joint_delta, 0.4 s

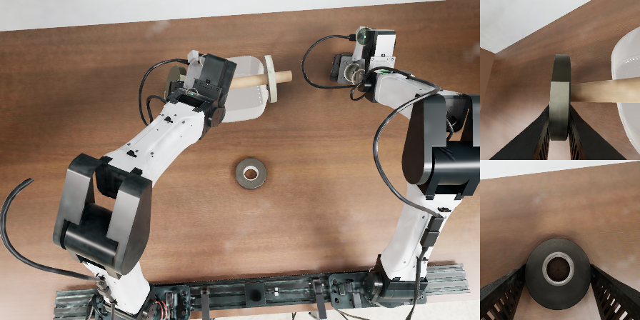R joints -4 128 80 0 0 4, 560 -290 24, 67 -5 -74, -13 -99 -5, 76. L joints -26 113 77 -25 -41 -6, 461 152 109, 62 42 -67, 4 -86 -50, 17. Camera 60 30 791, 31 -1 -95, -7 -100 -1

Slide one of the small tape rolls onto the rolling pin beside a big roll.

R525433533377479713459 L519479482516572471483
